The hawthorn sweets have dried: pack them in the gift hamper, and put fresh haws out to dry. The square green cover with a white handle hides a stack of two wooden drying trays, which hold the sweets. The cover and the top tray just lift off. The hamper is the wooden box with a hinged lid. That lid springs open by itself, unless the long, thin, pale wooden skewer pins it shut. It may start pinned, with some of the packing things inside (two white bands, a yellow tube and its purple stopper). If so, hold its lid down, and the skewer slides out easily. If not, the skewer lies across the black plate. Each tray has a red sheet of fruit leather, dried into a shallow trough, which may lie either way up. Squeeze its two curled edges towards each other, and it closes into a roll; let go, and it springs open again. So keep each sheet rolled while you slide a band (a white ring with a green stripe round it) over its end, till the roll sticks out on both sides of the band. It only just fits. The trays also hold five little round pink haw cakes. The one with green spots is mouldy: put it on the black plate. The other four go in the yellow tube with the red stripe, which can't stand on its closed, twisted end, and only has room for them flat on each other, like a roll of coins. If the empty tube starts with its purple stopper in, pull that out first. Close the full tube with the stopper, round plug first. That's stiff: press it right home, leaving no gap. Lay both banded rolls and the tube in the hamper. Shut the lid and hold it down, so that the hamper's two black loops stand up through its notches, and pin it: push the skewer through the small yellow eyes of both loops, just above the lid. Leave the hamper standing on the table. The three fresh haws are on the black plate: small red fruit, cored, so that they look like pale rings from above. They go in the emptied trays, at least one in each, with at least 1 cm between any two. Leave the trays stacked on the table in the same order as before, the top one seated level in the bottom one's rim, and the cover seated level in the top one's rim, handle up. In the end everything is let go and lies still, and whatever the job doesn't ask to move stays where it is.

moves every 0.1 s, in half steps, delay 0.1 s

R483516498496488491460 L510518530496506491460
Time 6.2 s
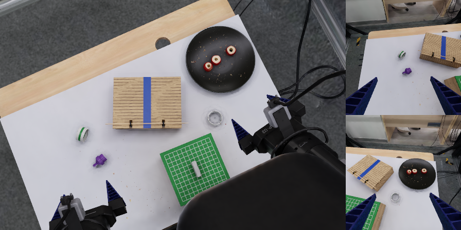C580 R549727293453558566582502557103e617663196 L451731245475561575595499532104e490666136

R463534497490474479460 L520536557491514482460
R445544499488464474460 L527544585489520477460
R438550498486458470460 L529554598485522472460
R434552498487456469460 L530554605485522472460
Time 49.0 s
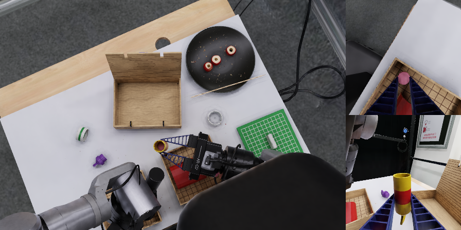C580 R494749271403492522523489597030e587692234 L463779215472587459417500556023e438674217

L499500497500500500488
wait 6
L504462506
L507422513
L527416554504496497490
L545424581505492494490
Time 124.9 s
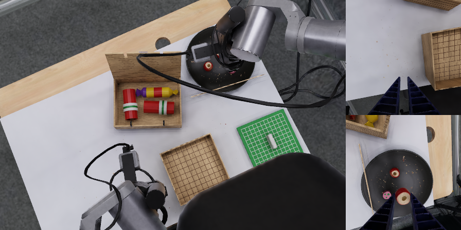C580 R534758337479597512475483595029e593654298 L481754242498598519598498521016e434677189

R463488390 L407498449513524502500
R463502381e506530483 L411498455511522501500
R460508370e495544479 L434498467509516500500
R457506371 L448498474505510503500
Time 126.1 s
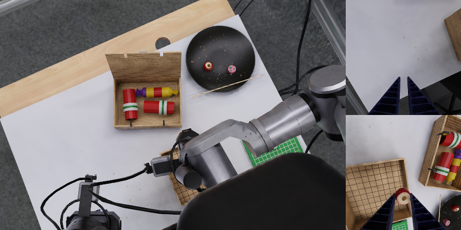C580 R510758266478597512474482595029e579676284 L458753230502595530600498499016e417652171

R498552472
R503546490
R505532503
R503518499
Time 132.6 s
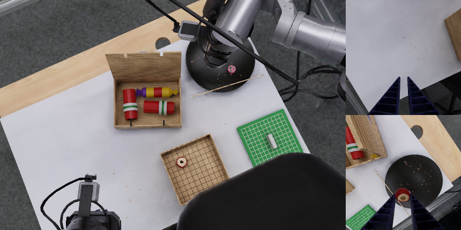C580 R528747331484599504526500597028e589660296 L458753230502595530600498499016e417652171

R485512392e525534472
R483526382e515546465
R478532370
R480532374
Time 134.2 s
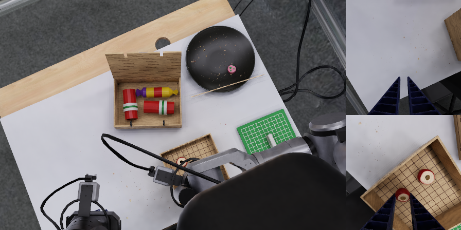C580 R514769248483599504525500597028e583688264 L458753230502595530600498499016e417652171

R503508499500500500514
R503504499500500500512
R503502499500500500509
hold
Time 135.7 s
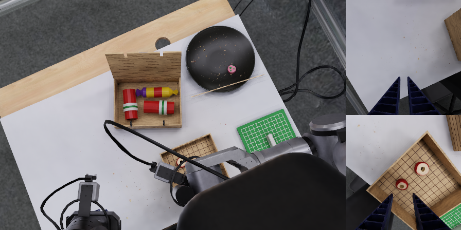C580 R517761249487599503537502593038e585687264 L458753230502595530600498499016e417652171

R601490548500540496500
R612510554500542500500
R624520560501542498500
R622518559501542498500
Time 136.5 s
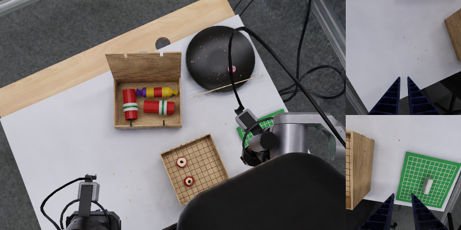C580 R562764271493599508583501555034e623670262 L458753230502595530600498499016e417652171

R563530531499528497500e522488475
R538542519499522497500
R511528505498512499500
R505508503
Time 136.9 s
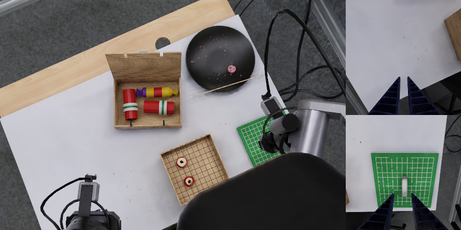C580 R574770277496600508592500540034e629666258 L458753230502595530600498499016e417652171

hold
hold
hold
hold
hold
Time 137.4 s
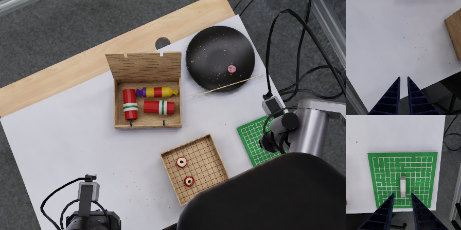C580 R575771277497600508592500539034e628667258 L458753230502595530600498499016e417652171

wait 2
R500512500
R502524501
R503534499
R501540498
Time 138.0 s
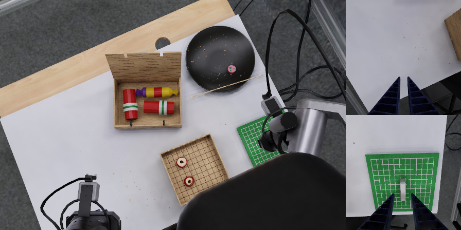C580 R575774278497600508592500538034e627668258 L458753230502595530600498499016e417652171

R501532498
R501522498
R500510500500498500466
R501504498500498500466
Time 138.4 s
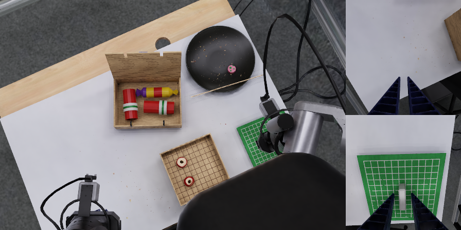C580 R575779277497600508592500538027e625671257 L458753230502595530600498499016e417652171

R500502500502500501480
R501500498500500500488
R501500498500500500488
R501500498500500500488
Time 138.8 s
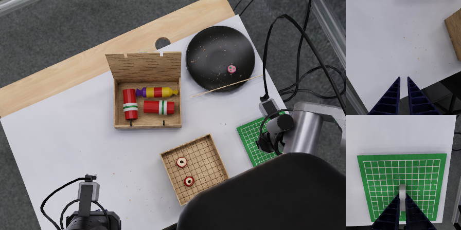C580 R575780278497600508592500538012e625670257 L458753230502595530600498499016e417652171

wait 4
R501464498
R501426498
R492400503
R487388500
R463418493
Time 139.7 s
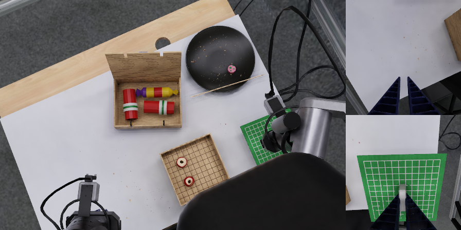C580 R575764277498600508593499538012e629665259 L458753230502595530600498499016e417652171

R445452484
R425480476
R416496471
R411502469e429570494
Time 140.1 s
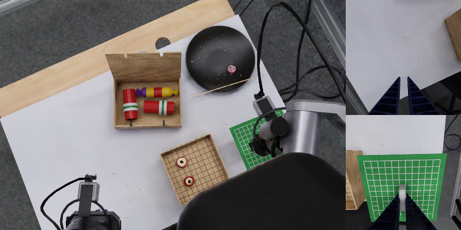C580 R563755273497600508593499538012e625669261 L458753230502595530600498499016e417652171

R414502470e425562494
R416502471
R416502471498498499490
R417502469
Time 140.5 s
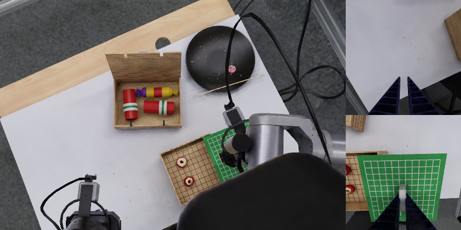C580 R545756267497600508593500538012e609681259 L458753230502595530600498499016e417652171

R416504471
R417504469
R418502472
R431506477e430508514
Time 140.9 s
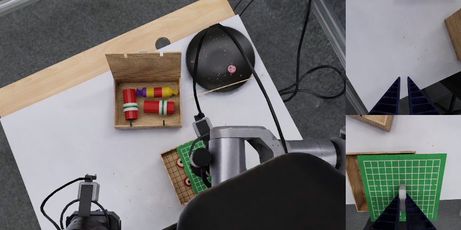C580 R528756260497600507593500538012e592688259 L458753230502595530600498499016e417652171

R446508482e445500520
R472510493
R490512497
R500508500
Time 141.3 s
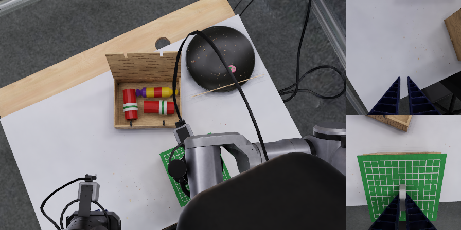C580 R519758257497600507592500538012e582689261 L458753230502595530600498499016e417652171

Re500496513
Re500496513
hold
hold
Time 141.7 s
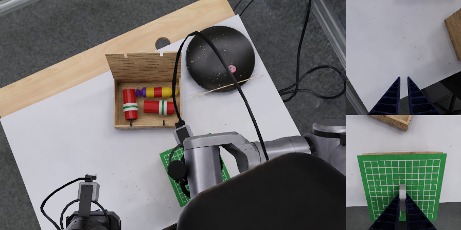C580 R519758257497600507592500538012e582689262 L458753230502595530600498499016e417652171

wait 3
R500504500
R499506502
R499508502
R500510500e499492520
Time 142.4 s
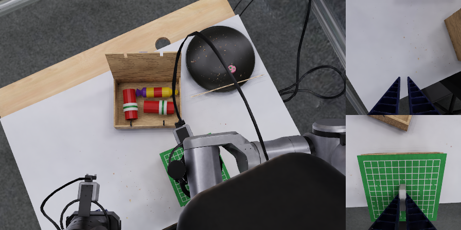C580 R518759257497600507592500538012e582689262 L458753230502595530600498499016e417652171

R500510500e499490524
R501506503502498501514
R500502500500500500514
R500500500500500500511
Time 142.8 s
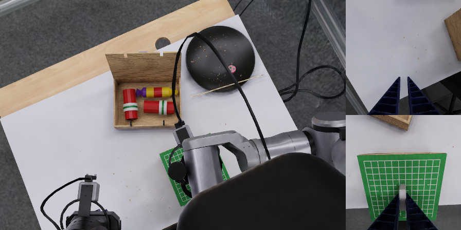C580 R518761257497600507592500539018e582687265 L458753230502595530600498499016e417652171

hold
hold
hold
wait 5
R499472502502520501500 L505490538501504498484
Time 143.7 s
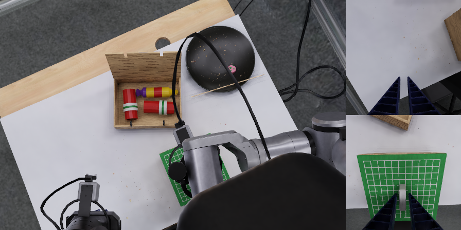C580 R519761257497600507592500539024e582688265 L458753230502595530600498499016e417652172

R501444503503538499500 L511480577503508499484
R496454525503550499493 L512466618508512502500
R498478553503560499493e493494514 L517462632509516500500
R503504578503564499500e498488526 L517458640509516500500
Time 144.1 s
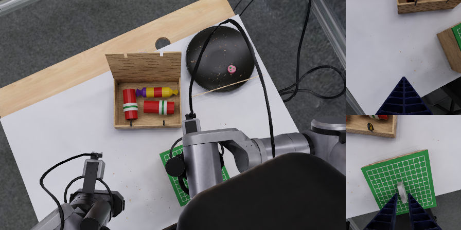C580 R519753261500600509600499509020e581688264 L462749246506595531600497492000e417656182

R504522594505562498500 L513460639508514502500
R507530598504564497500 L515460640509514500500e521524591
R504530594504564497500 L514460637507514499500e526518591
R505528597504564497500e479486528 L514460637507512499500
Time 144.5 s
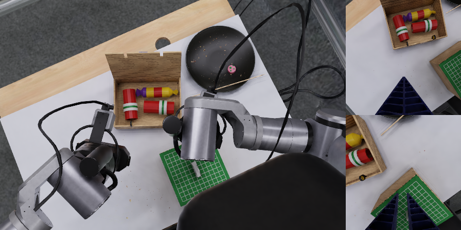C580 R520757279506599511593498462018e579687267 L466741273510593534598496480000e420660202

R504528594504564497500e476482535 L513458639508512502500
R508528600504562497500 L513460634506512501500
R504530594504562497500 L515460635506514501500
R504530581504560497500 L512460636508512502500
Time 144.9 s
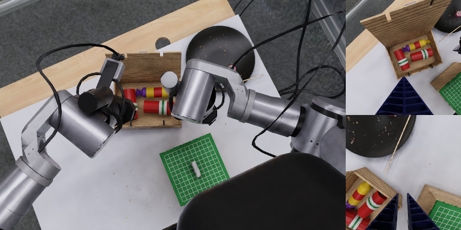C580 R520763299512599509565499424018e574684272 L470734301515592537595497469000e428660222

R504530567503556499500 L513460634507512499500
R504536540501542498500 L511466629507512499500
R503538517501530498500e475486514 L509472625507510499500e588474584
R502524501498514499500e491488513 L506520581504510500500e578496555
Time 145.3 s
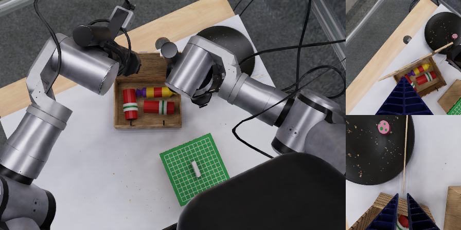C580 R520770311516599506534500406018e566681275 L475727328519590540591499458000e441655240

R507506504 L501562543503508499500
L492572512500506500500
L494558504503502499500
L496532500
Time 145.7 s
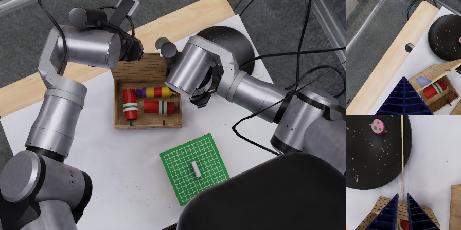C580 R521772311516599505531500405018e565680276 L476736337523588541587500451000e453656247

L497512496
hold
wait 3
R503516499
R505534498
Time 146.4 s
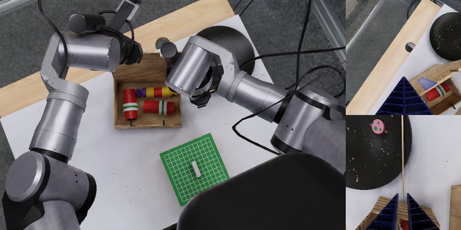C580 R521772311516599505531500405018e565680276 L475740336523588541587500451000e454658247

R506534496
R504526497
R501512498501502498481
R499504497500502500481
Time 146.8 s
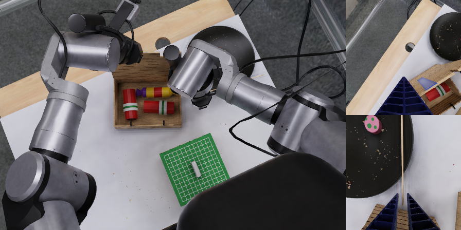C580 R522778311517598505531500405012e563680276 L475739336523588541587500451000e454658247

R498500499500500500494e504496506
hold
hold
hold
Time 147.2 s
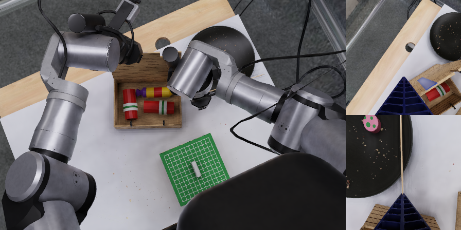C580 R522778311517598505531500405001e563680276 L475739337523588541587500451000e454658247

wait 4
R505486498500482500499
R510474494500464500499
R518478487499452502499 L501494471496498494500
R524486483499444502499 L501488445496494487500
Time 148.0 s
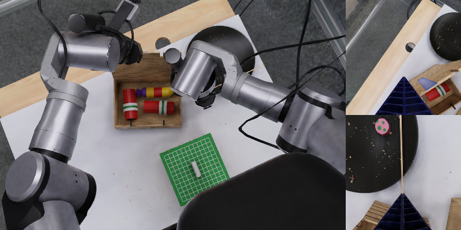C580 R524775311516598508547500412001e568680277 L475739336523588541588499452000e453658245

R532490480500442500499 L503494419494490481500
R531490478500442500499 L508498403492490476500
R537490476500442500499 L509514402491490473500
R537490476499442502499 L508528403491488473500
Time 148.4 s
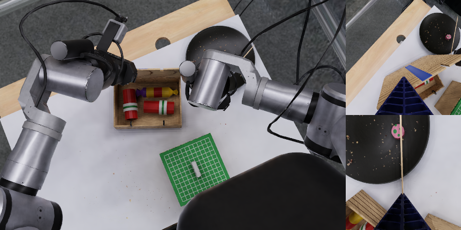C580 R531773308511598514580500439001e582680278 L475737320533585540590484460000e439664231

R538492474499442502499 L507548410490484470500
R538492474500442500499 L504560417489482468500
R538492474500442500499 L502576429488482465500
R537490476499442502499 L498586441487480464500
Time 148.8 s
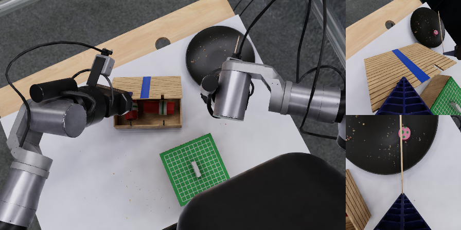C580 R539771304504598518598500479001e595677278 L476746304548578540587461471000e434671217

R539490475498442499499 L497598456486478466500
R538492472498442499499e552476495 L498600468487480469500
R538492474499442502499e553476493 L496574480489488481500
R539492475499444502499 L495548488494494495500
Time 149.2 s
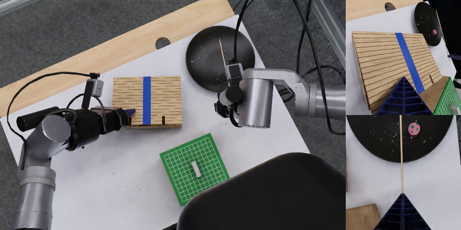C580 R547769299496598517597500523001e606671279 L476763297560568541578440485000e442679215

R539490475500442500499 L496524498
R538490472500442500499 L499516497
R538492474498442499499 L501508498
R536494473498442499499 L502504496
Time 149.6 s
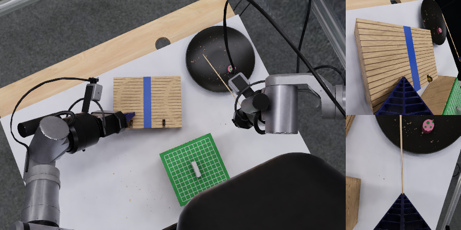C580 R556767295489598514578500562001e616663280 L475768296561568541578439487000e446679219

R526494479500444500499 L502504496
R521494481500444500499 L504504497
R504498487500442500499 L504504497
R497502487500442500499 L502504496
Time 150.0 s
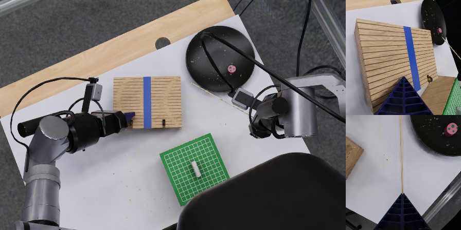C580 R561766291485598508545500589001e620656282 L475768296561568541578439487000e446679219

R481506493499444502499e488502510 L502504496
R474510498498444499499e479510512 L504504497
R466510501500462500499 L504504497
R472510502500478500499 L502504496
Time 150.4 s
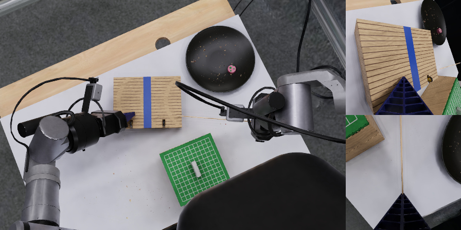C580 R557767290483598501506500600001e617656284 L475768296561568541578439487000e446679219

R481508497500490500499 L502504496
R485504499 L502504496
R492502498 L502504496
R496502500 L502504496
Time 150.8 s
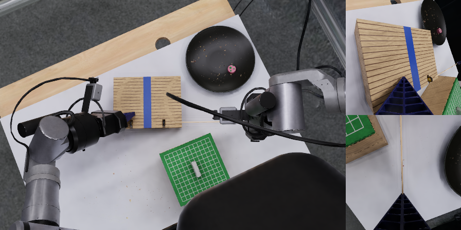C580 R554769290483598500499500600001e614658286 L475768296561568541578439487000e446679219

L503504495
L502504496
L502504496
L502504496
L503504495
